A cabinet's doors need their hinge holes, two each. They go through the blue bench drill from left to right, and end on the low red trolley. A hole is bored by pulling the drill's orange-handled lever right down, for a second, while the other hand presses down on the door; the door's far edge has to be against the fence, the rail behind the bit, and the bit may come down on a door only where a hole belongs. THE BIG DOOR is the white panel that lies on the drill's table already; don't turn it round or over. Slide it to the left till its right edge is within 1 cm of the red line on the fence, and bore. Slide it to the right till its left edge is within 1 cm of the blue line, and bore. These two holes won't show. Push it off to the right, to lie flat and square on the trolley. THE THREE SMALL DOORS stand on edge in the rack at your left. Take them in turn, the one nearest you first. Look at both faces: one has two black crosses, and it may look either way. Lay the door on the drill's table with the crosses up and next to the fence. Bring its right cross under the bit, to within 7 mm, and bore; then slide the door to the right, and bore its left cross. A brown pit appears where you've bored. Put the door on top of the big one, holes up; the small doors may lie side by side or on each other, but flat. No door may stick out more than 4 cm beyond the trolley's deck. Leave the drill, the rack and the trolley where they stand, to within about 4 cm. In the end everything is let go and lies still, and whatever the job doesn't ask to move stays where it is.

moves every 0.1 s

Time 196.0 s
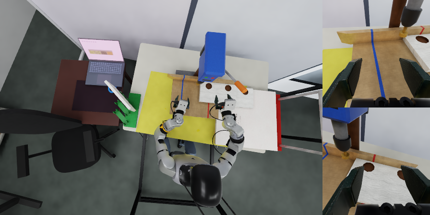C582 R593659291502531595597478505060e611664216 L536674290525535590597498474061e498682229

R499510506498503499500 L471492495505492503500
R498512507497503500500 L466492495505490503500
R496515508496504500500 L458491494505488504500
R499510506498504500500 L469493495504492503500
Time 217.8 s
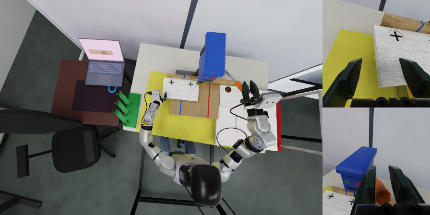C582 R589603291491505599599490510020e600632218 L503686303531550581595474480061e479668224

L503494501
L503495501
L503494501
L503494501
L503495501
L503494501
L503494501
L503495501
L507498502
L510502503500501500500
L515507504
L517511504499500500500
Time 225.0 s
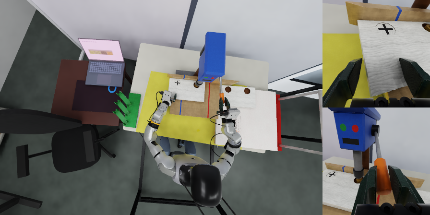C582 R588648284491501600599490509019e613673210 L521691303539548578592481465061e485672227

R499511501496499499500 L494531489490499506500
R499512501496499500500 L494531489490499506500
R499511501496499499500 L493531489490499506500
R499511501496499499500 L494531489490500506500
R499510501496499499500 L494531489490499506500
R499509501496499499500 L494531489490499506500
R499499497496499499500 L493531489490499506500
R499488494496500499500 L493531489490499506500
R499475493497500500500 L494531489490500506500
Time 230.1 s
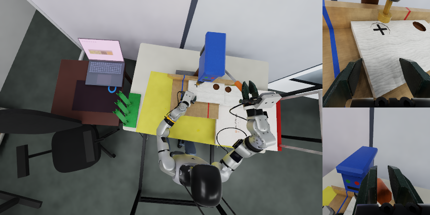C582 R589604291491505599599491510017e601632218 L556690299552549570585476454061e504672235

L497499495506506506500
L500499495504505504500
L503499496502503502500
L504500497
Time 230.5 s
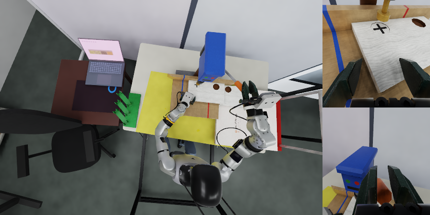C582 R589604291491505599599491510017e601632218 L555689298553548570584482449061e502673234

L503500498
L503500499
L503499499
L503499499
L503499498
L503499498
L503499498
L503499498
L503500498
L503500499
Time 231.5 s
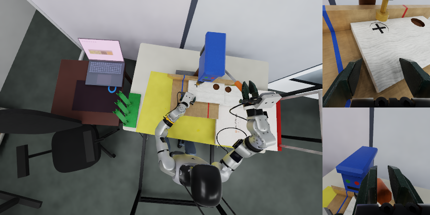C582 R589604291491505599599491510017e601632218 L555689298553548570584482449061e502673234

L502500499
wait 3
R500505500 L500503499
R500511500 L499505499499501501500
R497522493 L498508498
R496533487 L496510499499500502500
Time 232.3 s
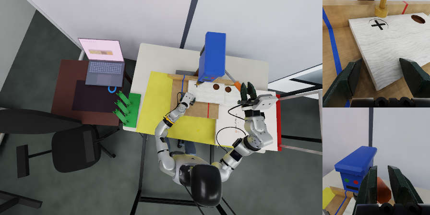C582 R589606291491502600599491509017e603636219 L555691297553549569584482448061e502673234

R496528489 L496508500
R498530489497499499500 L495511499498499504500
R498536488497499499500 L494515498496499504500
R497542486 L493519497496499505500
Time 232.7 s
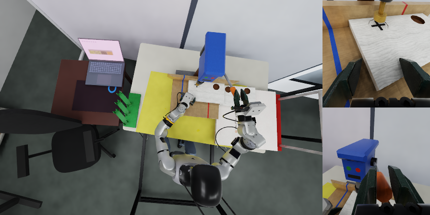C582 R588618286490502600599490510018e608648219 L555691297554549569583482448061e501674234

R497543488 L492523496495499506500
R498543490 L490527495494498507500
R498536492 L489530495493498508500
R499535495 L488532494492498508500
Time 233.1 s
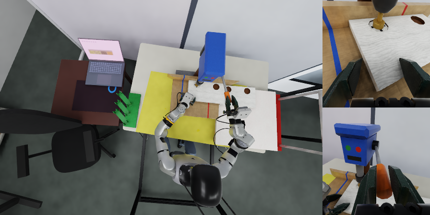C582 R588634283490505599599490510018e612661216 L555691297554548569583482448061e501674234

R499535497 L488534494492498508500
R499526499 L489533493492498508500
R499519500 L489533493492499509500
R499519502 L488533493492499509500
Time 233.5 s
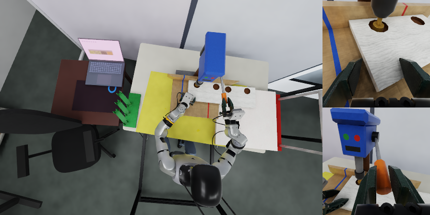C582 R588641282491503600599490509019e613668213 L555691297554548570583481448061e501674234

R499521503 L488533493492499509500
R499520504 L488533493492498509500
R499519505 L488533493491498509500
R499519505 L488533493491498509500
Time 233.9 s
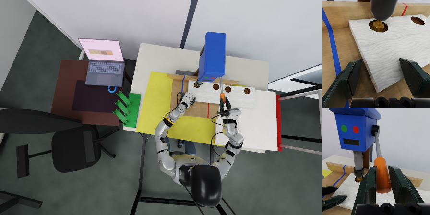C582 R588647284491503600599490509019e613672211 L555691298554548570583481448061e502674234

R499516505 L488533492491499509500
R499513504 L488533492492499509500
R499511503 L488533492492499509500
R499511502497499501500 L488533492492499509500
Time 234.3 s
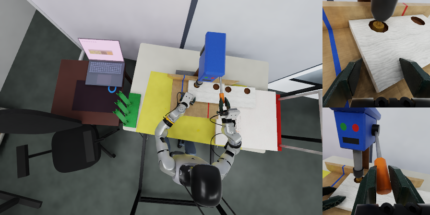C582 R588648284491501600599489509019e613673210 L555691298554548570583481448061e502674234

R499511502496499501500 L488533492492499509500
R499511502496499500500 L488533492492498509500
R499512502496499500500 L488533492492499509500
R499511502496499500500 L488533492492499509500
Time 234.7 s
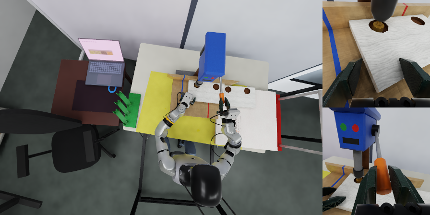C582 R588648284491501600599490509019e613673210 L555691298554548570584482448061e502674234

R499511502496499500500 L488533492491499509500
R499512502496499500500 L488533492491499509500
R499512502496499500500 L488533492491499509500
R499511502496499500500 L488533492492499508500
R499510501496499500500 L488533492492499508500
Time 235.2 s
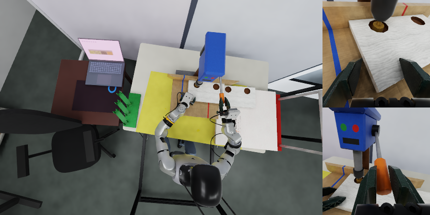C582 R588648284491501600599490509018e613673210 L555691298554547570583481448061e502674234

R499508500496500500500 L488533492492499509500
R498496497496499500500 L488533492491498509500
R498484493496499500500 L488533492491498509500
R498472493497499501500 L488532492492499509500
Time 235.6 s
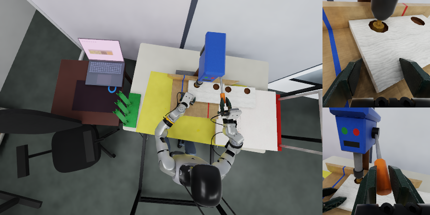C582 R588645283491502600599489509018e613671212 L555691298554547570583481448061e502674234

R499466495497499501500 L488531492492499509500
R499469497496499501500 L489531492492499508500
R500470502496499501500 L490525494493499507500
R500469505496499501500 L492519495495499506500
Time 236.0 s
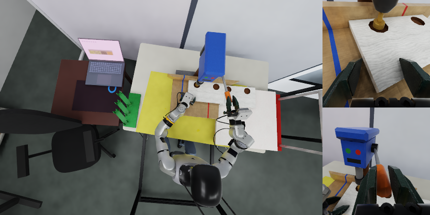C582 R588630282492502600599489508018e612660216 L555691298554547570583481448061e502674234

R500469508497499501500 L494514496496499505500
R501471511496499500500 L494511496496499504500
R501471514497499500500 L495508497496499502500
R501471515497499500500 L497504498496499500500
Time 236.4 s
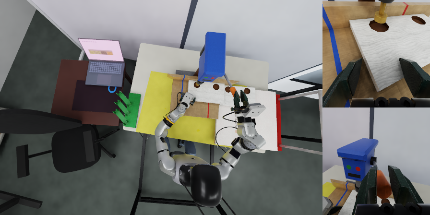C582 R588616285491502600599490509017e608647219 L555691297553548570584482449061e502674234

R503472516497499500500 L498501500494496496500
R505471517497499500500 L500497501492494493500
R505482513 L500497501494495493500
R517493505497501498500 L504496501497497495500
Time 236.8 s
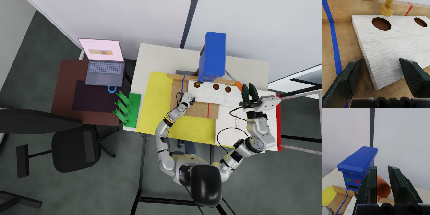C582 R589605289489504599599490511017e603634217 L555691297552551569585474455061e503674234

R527497496498501497500 L508495501499498496500
R534501490499502495514 L514497500
R533508487499500495500 L517496500500500498500
R518520490499499495505 L526496498500503498500
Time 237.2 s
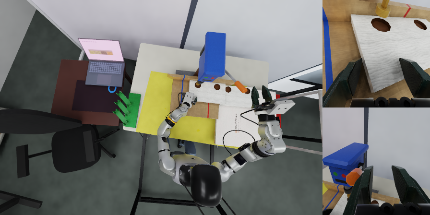C582 R603606286493506600599486508030e609635213 L559691297552551569586472457061e506674234

R506528493499499496500 L532496497500505499500
R495531494499497498507 L535497497501505500500
R493527492500497498508 L536498496501506500500
R494526492500498499513 L534499497501505500500
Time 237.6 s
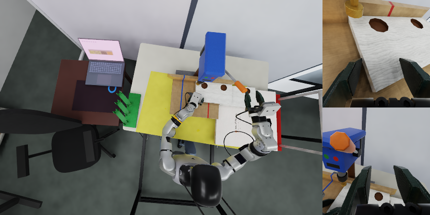C582 R605620285494511599598481508038e615644210 L571690296556551566583471452061e514672235

R495526493501498499509 L532499497500505500500
R495526494501499499512 L523499498500504500500
R495525495501499499509 L515499499501503500500
R493524498500500500510 L502496499503501501500
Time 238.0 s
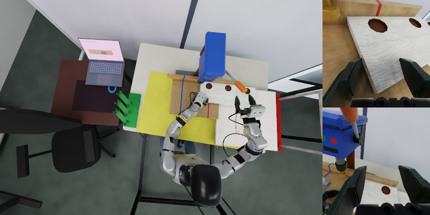C582 R604633284495514599597478508053e618652208 L577690296558551564581471449061e519669236

R493524500499501500506e500519502 L495491497504501501500
R492522503498501500505e497517506 L484483495507500502500
R493521504497502500500 L474478495508498502500
R499514504498504499500 L478478495507499501500
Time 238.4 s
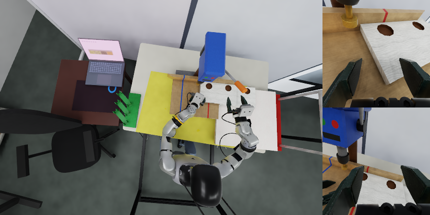C582 R600642285495518598597479509059e618658209 L571687296555548568583477450061e514671236

R497514505497503500500 L477480493507498501505
R496516506496503500500 L471484492507496501505
R494518507496503500500 L465484492507494502500
R497512505497503500500 L477486493505497501500
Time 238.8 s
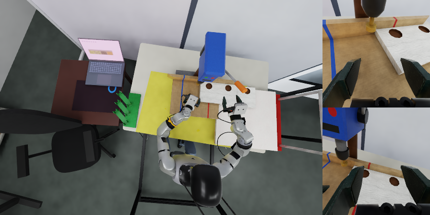C582 R598648287498522598597478507059e616660211 L558681294549543576587484453065e504675234

R497512506497503500500 L477486494505497500505
R497514507496503500500 L470488494506495501505
R494515508496503500500 L462487493507493502500
R498509505498503500500 L475488494506496501500
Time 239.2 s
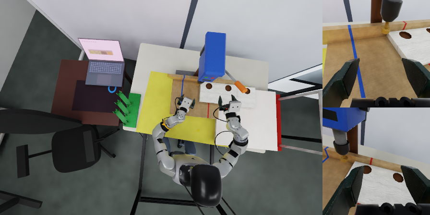C582 R595654289501528596597478506059e613662214 L547678292542539582590490458069e496676231

R497509506498503500500 L475488495505496500506
R496511507498503500500 L469488495506495501506
R494514509497503500500 L461487494507493502500
R497507506 L474489495505495501500
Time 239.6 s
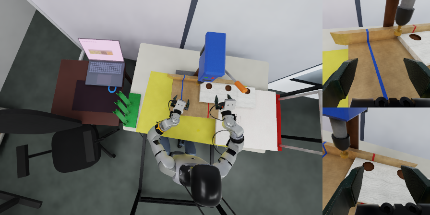C582 R593659291503531595597478505059e611664216 L537675290537535586593495463074e489677228

R497510507498503500500 L474489496505495500500
R494514509497503500500 L468489496506494501500e477495485
R494514509497503500500 L469491496505495501500e477494485
R493514510497504500500 L480490497504497500505
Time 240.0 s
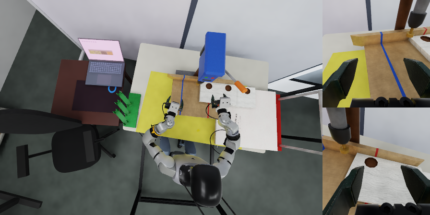C582 R591666294506537593597478503059e607666219 L526672288529530591595500469075e482675223

R490517512496504499500 L486493498503498499505
R486520515495504499500 L489495499502498499500
R487521516495505499500 L493497500
R485519516496505500500 L497498501
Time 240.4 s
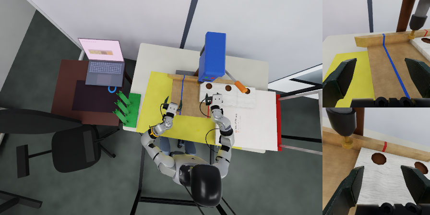C582 R585674298509543590597477502059e602667222 L524670287529528592595500470079e480675221

R485516515497504499500 L497499501
R490509511499503499500 L497499501
R492505510 L497500501
R490504509500502500500 L497499501
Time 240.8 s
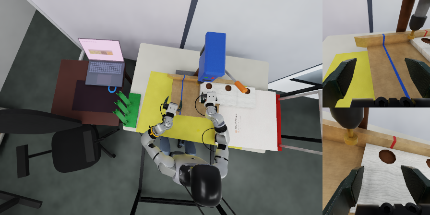C582 R580681302513547587597476499059e595668225 L524670287529528592595500470079e480675221

R488503509 L497499501
R491502508 L497500501
R493500507501501500500 L497500501
R494497505 L497499501
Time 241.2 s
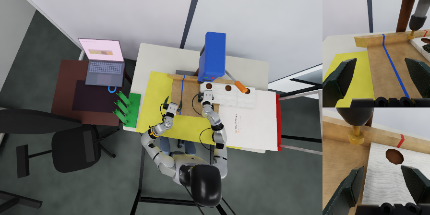C582 R577684304514548586597477497059e591668227 L524670287529528592595500470079e480675221

R495496505 L497500501
R494497505501500499500 L497500501
R492498506 L497500502
R492498505500500500500 L497500501
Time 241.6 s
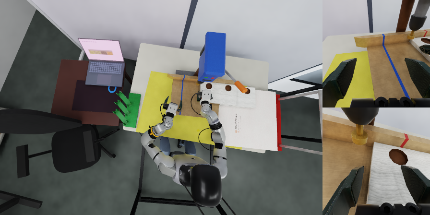C582 R576685305515549586597476497059e589667228 L524670287529528592595500470079e480675221

R495496504 L497500501
R496495503 L497500501
R497494502 L497500501
R497493502 L497500501
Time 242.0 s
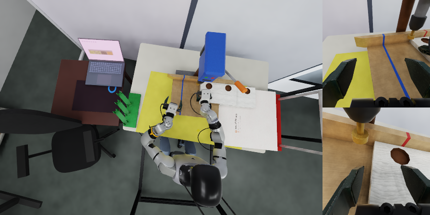C582 R576686306515550585597476496059e588667228 L524670287529528592595500470079e480675221

R496492502 L497500501
R496492502 L497500501
R497492502 L498500501
R497493502
R497493502
R497493502
R497493502
R497493502
R497492502
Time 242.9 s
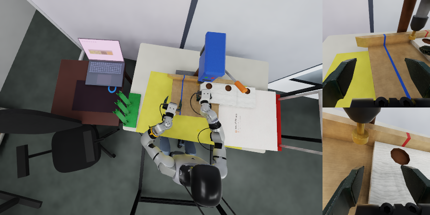C582 R575686306515550585597476497059e588667228 L523670287528528592596500471079e480675221

R498498502
R499505501
R501509501
R501511501
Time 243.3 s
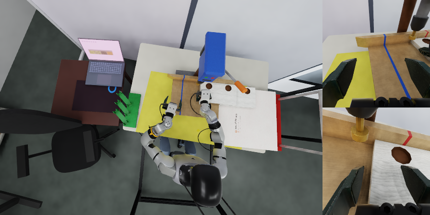C582 R576688306515549586597476497059e588668228 L523670288528528592596500471079e480675221

R500505501
R501501501
R505499499
R509499499
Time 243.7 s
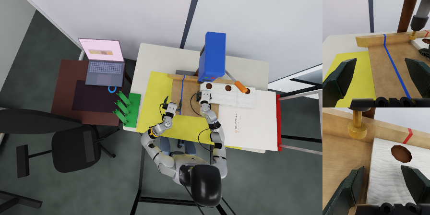C582 R577689306515549586597476496059e589669227 L523670288528528592596500471079e480675221

R512499498
R511499498
R515499498
R521499497
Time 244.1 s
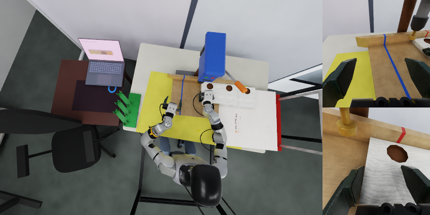C582 R582689306514548586597476498060e593669226 L523670288528528592596500471079e480675221

R526499496
R526499496500501500500
R526500496500503501500
R527501495500504501500
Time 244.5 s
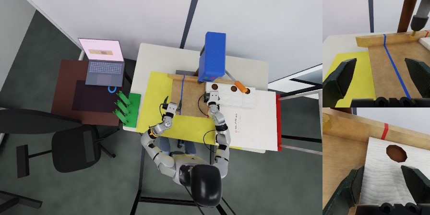C582 R590689304516548586597476496060e598669224 L523670288528528592596500471079e480675221

R528500495500504501500
R530500495500505501500
R529500495500505501500
R529500495500505501500
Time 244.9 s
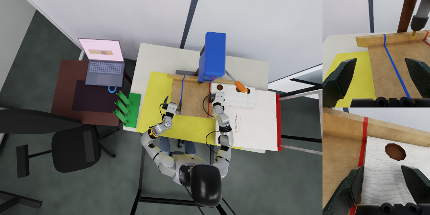C582 R600689303520548585597476491060e602669222 L523670288528528592596500471079e480675221

R529499495500505501500
R530499495500505501500
R531499495500505500500
R532498495500505500500
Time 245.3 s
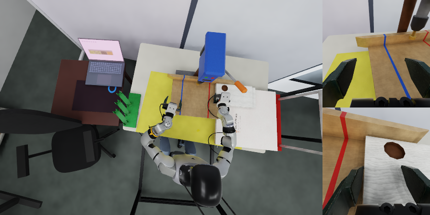C582 R608689302522549584596477488060e605669220 L523670288528528592596500471079e480675221

R532498495500505500500
R532498495501506500500
R526498496501505500500
R519498497501504499500
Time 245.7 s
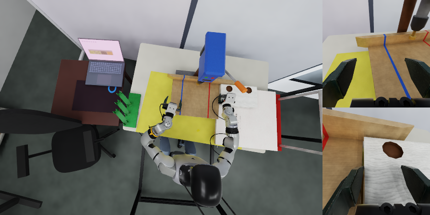C582 R617689300526549583596477484060e608668218 L523670288528528592596500471079e480675221

R512496497
R510495497
R509485492503502500508
R508475487505501501508
